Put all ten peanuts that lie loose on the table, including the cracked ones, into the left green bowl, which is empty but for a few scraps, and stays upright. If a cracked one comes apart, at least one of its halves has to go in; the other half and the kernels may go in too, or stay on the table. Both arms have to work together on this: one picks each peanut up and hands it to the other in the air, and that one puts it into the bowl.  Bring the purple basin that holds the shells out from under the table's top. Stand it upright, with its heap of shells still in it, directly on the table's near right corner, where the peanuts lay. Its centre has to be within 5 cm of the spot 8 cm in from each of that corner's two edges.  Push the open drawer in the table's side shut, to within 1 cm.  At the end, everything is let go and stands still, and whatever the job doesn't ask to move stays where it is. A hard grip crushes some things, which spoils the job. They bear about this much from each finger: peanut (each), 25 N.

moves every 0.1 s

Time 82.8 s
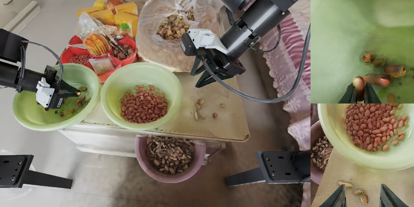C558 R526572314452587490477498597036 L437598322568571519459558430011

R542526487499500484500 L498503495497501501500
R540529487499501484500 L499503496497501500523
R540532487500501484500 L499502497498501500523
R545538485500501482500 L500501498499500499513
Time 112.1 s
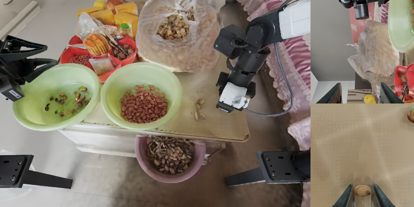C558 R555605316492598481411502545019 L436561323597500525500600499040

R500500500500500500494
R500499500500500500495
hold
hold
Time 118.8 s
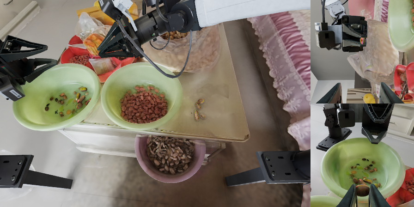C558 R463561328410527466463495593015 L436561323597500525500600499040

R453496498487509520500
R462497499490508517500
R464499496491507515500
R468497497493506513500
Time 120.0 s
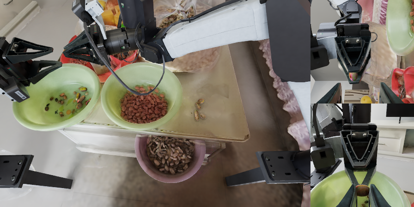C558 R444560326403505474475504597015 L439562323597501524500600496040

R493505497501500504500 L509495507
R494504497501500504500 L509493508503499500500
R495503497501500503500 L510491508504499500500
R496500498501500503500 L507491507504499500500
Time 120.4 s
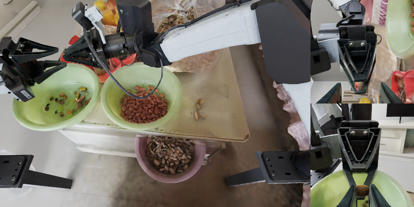C558 R443562326403504474474504597015 L441562324597502524499600496040

R498496500501500503500 L504493507503499500500
R499494501 L502494506503498500500
R500496501 L502494505504499500500
L502493505504499500500
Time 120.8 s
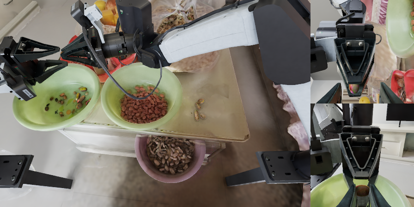C558 R442560325403502474474502597015 L442562324597502525499600496040

L502493504504500500500
L502494503503500500500
R501502500 L501496502
hold
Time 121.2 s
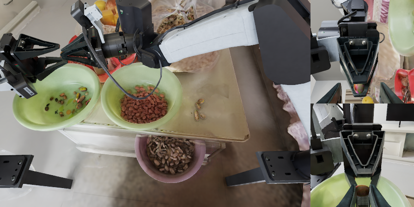C558 R442560325403501474474502597015 L442561325597501525499600498040

hold
hold
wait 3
L500499499500500499495
L500498498500500499495
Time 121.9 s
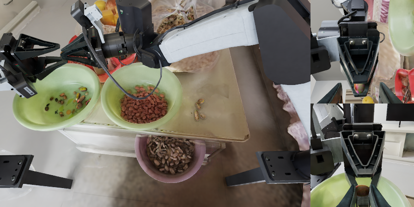C558 R442560325403501474474502597015 L442561325597501525499600498038

L500498498500500499494
L500499498500500500494
L500499498500500500494
L500499498500500500494
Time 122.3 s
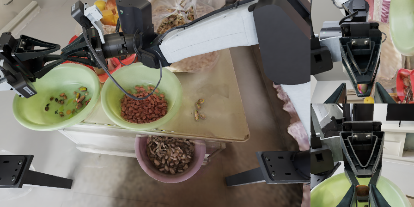C558 R442561325403502474474502597015 L442560325597501525499600500030

L500501499499500500494
L500502499499500500494
L500502499499500500494
L500502499499500500494
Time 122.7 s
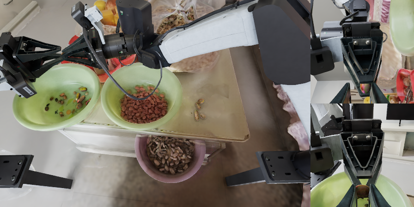C558 R442561325403502474474502597015 L442560325597501525499600499022

L500501499499500500494
L500500499500500500494
L500500499500500500494
L500499499501500499494
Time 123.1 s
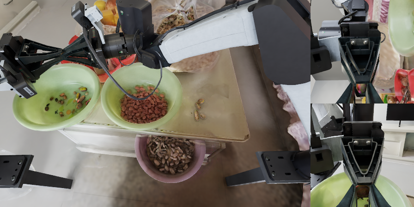C558 R442561325403502474474502597015 L442561325597502526499600497013

L500499499501500499495
L500498500
L500498500
L500498500
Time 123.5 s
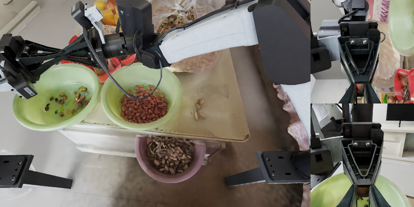C558 R442561325403501474474502597015 L442561325596501526499600498011

L500498500
L500498500
R500500500500500499511 L500498500
R500500500500500499511
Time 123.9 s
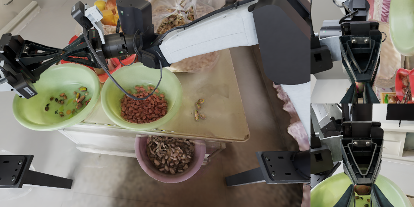C558 R442562325403503474474503597022 L442560325596500526500600499010

R500500500500500500507
R500495500 L500503500
R500493500502500503500 L500504501
R500493500502500503500 L500504501497500501500
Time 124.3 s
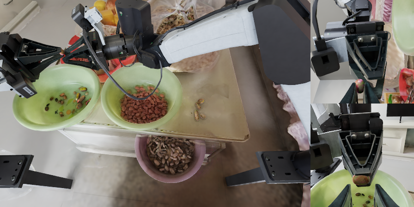C558 R443563325403504474474505597025 L442560325597499526501600501010

R505493502502500503500 L499504501
R511494503502500503500 L499503501
R523495505502500501500 L500507504495498502500
R533489508 L502511507492497503500
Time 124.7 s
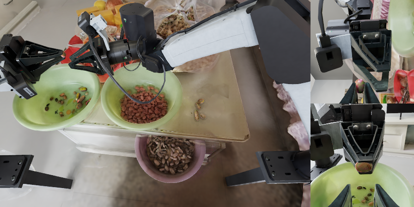C558 R445567325403506474475506597025 L442561325597501526500600497010

R542480510506499496500 L502518511488495506500
R545475509509498491500 L502523513485493508500
R534477503508496492500 L502521511488493507500
R535488497507495487500 L501524509487493508500
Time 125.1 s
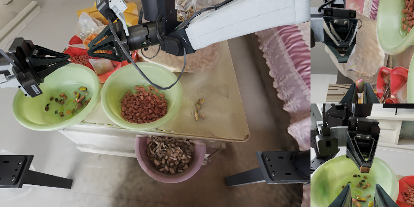C558 R458560330404514477477501597025 L443568328595512529494598480009

R539505495506495481500 L500527508486493510500
R534515493503495481500 L500522507489494508500
R540514495503496481500 L498524504488494510500
R544513493503496480500 L498527502487494511500
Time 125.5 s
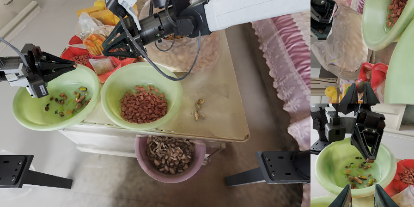C558 R468561330408531476475499597025 L443575329592524532488593466009

R540510492503496482500 L498524501489495510500
R543508492503496482500 L497523499490496511500
R546509492504496481500 L495525497489496512500
R543509493504497482500 L496522497490496511500
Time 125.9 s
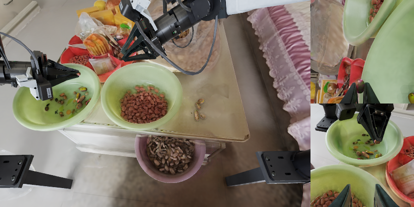C558 R480565329415547475472500596025 L442583328587537531480586453009

R546506494505497482500 L495523495490497512500
R547505493505497482500 L494523492490497513500
R546503493505497483500 L494521492490498512500
R547504492505497483500 L493521490490498513500
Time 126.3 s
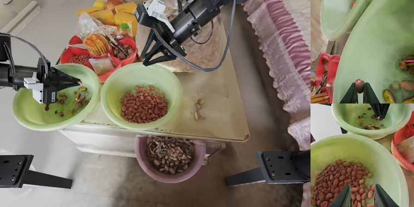C558 R493568328425562477471500596025 L441589326582550528473577442009

R549506491505497483500 L492521488490499513500
R549508491505497483500 L491520487490499513500
R552513489504498482500 L490520485490500513500
R553517488503498481500 L489518484491500514500
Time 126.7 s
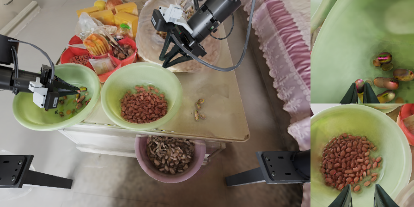C558 R506570327436574481469498595025 L438596322575563523465565433009

R553519487503498480500 L489518483491501514500
R552520488503497481500 L492512488494501510500
R551521488503497481500 L494506493497501506500
R551522488503498482500 L497502497500501503500
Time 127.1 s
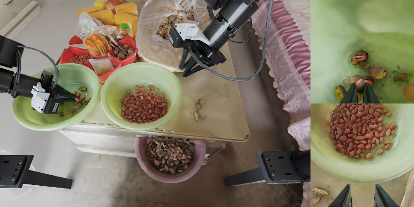C558 R520576325450585484467499594025 L436599318568571517460556428009

R537515490501498487500
R534518491501498487500 L500498501502502501525
R534522492502498487500 L501498501502502501525
R539529489502498484500 L501497501502502501514
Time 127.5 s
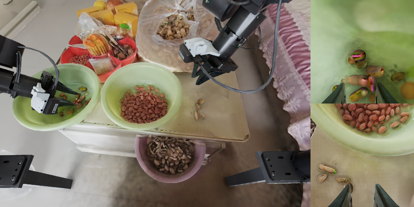C558 R530583323462591486466500594025 L435600318568572517459556428033

R534534491502499486500 L503495504503501498515
R526536495503499488500 L504492507505500495515
R520539497503499490500 L505490510506500493508
R513526499503499493500 L507482515510500487500
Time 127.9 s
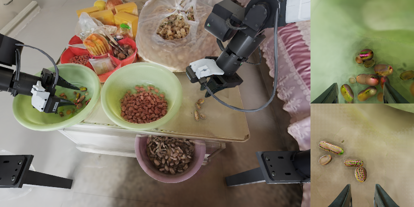C558 R538594320474596489465502594025 L436598320569569520460560431048

R506514500501499496500 L509476517512500483500
R502505500 L507480513510500485500
R502504498 L507479510510501485500
R503504495497499498500 L506479508509502485500
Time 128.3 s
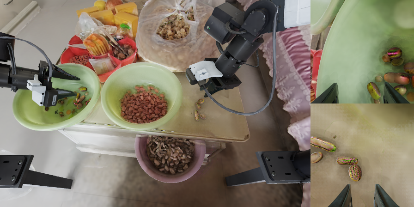C558 R538596322474596492465498594025 L438592325577558527467573440048

R504504494496499498500 L504479508509502485500
R504504495496500498500 L503484505506501488500
R503504495497500498500 L503486502505502489500
R502502495497500499500 L502487500504502491500
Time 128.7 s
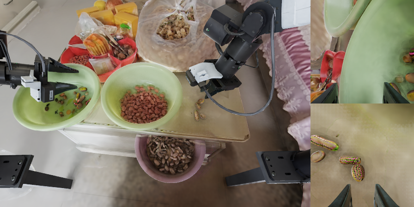C558 R539597321476596490464500593025 L439587328582547531474580447048

R501500497 L501488500504501491500
L500489499504501492500
L499490499504501492500
L499490500504501492500
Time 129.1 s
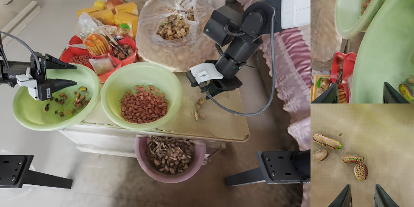C558 R540597321476597489464501593025 L440583329585541533478585452048

L499491500503501492500
L500494498502501494500
L499497497500501496500
L499500496499501497500
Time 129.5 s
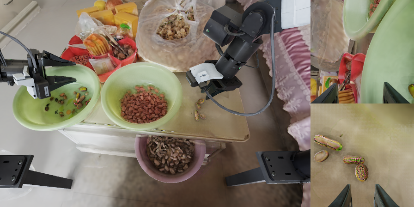C558 R539597321476596489464502593025 L440581329587537533480587455048

L498502496498500497500
L498502497498500497500
L498502497498500497500
L499502497
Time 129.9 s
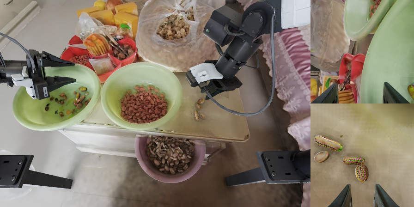C558 R539597320476596489464502593025 L440581329587535533482587455048

L500502498
L500502499
hold
L499502500
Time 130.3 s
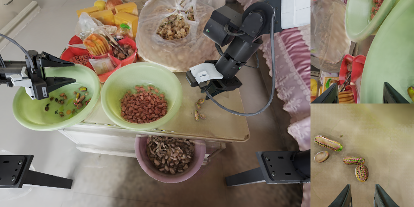C558 R539597320476596489464502593025 L440581328588534533483587454048

L499502500
L500502500
L500502499
hold
hold
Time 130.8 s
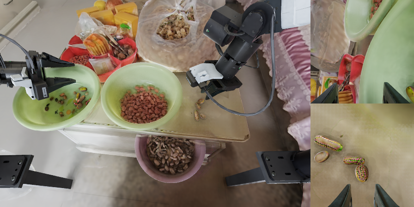C558 R539597320476596489464502593025 L440581328588534533483587454048

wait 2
R499503500501494500500 L500494501503501498500
R498507500501488500500 L499489502506501496500
R497509500501482500500 L499479501511503493500
R496510501501480500500 L498471502516504490500
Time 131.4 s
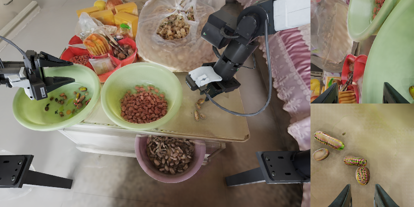C558 R539599321478597486455502589025 L439580328589530533485589457048

R495509500501484501500 L497464499520506488500
R495510498500490501500 L497460497522507488500
R496509496500494501500 L497459493524508489500
R496510496500497501500 L497458490525509490500
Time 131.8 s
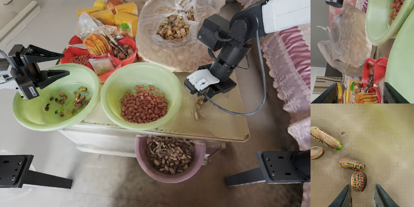C558 R538602321478596485447502585025 L438572328593515532494596474048

R497509496 L495460487525510491500
R498510494 L494462484526510493500
R499510492 L496472487520507495500
R500509492 L499481491513505497500
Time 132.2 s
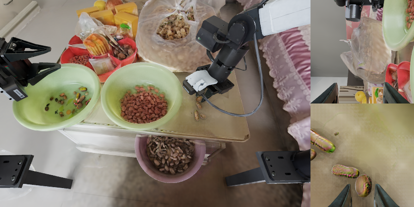C558 R537604322477596486447500585025 L436563324596503527499600493048

R500507491 L500487496508502499500
R501505492 L500491499505500499500
R501505492499499499495 L499493501503499499500
R501505491498499499495 L499495501
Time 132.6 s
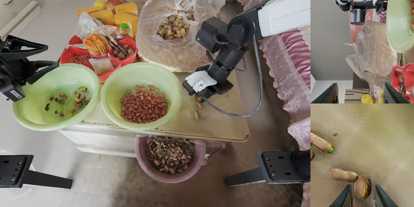C558 R537604322477596486447500584023 L436561323597501525500600497048

R502505491498499498494 L499497501
R501503493499499499494 L499498501
R501502496499499499494
R501501498
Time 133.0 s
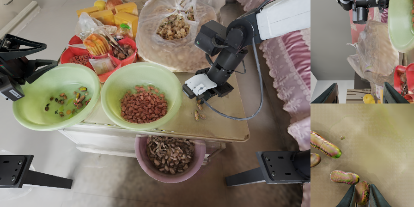C558 R537605320478596485445501584015 L436561323597500525500600499048

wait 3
R501493500
R501486500
R501479500
R500473503
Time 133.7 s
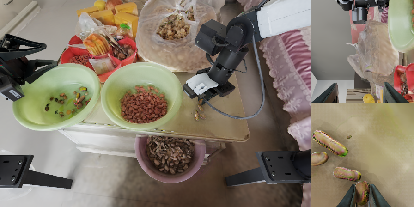C558 R538604319480596482445504584015 L436561323597500525500600498048

R499472504
R499472504503500502500
R499473504503500502500
R499475505503500503500
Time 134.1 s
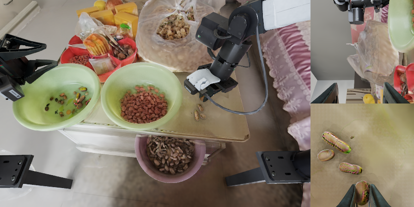C558 R538599319481596481446505584015 L436561323597500525500600498048

R499476505503500503500
R499477505503500503500
R499476505504500503500
R498478506504500503500
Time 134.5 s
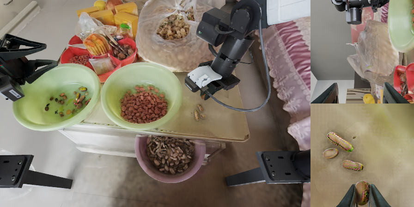C558 R538597319481596481445506584015 L436561323597500525500600498048

R498481505504500503500
R498484506504500503500
R498486506504500503500
R498486506504500503500
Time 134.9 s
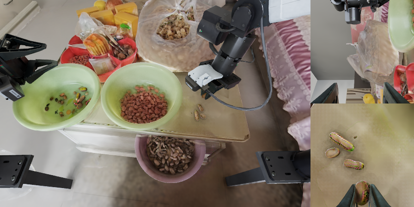C558 R538596319481596481445506584015 L436561323597500525500600498048

R498486506504500503500
R498487506504500503500
R499492504502500502500
R500497502
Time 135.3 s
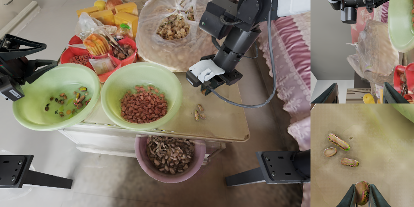C558 R537592320478596484445501583015 L436561323597500525500600498048

hold
R501502501
R500502501
hold
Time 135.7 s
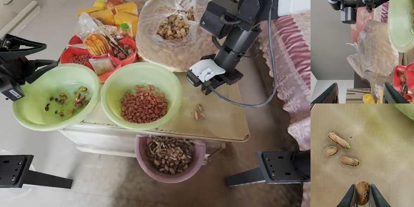C558 R538592320479596484445502583015 L436561323597500525500600498048

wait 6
R497488501499501501500
R495475501499501503500
R486465502497502507500
R480463500494503510500
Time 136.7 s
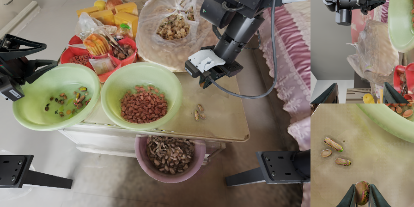C558 R534585323473595485445498584015 L436561323597500525500600498048

R476463499492503512500
R484476496492503508500
R480483495491503508500
R474486495490504509500
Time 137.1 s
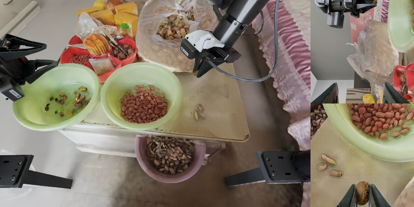C558 R527575324463591482447496585015 L436561323597500525500600498048

R464482499490504512500
R471486499492503509500
R467487498492503511500
R462488497491503512500
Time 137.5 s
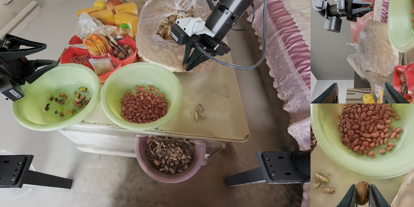C558 R519571325453585477451497587015 L436561323597500525500600498048

R454485499491504514500
R463488499494503512500
R462488500494503513500
R459488501493503514500
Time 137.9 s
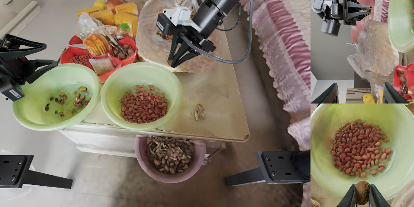C558 R508568326443578474454497589015 L436561323597500525500600498048

R452488503492503516500
R447488502492504518500
R446487502491504519500
R448486502492504519500
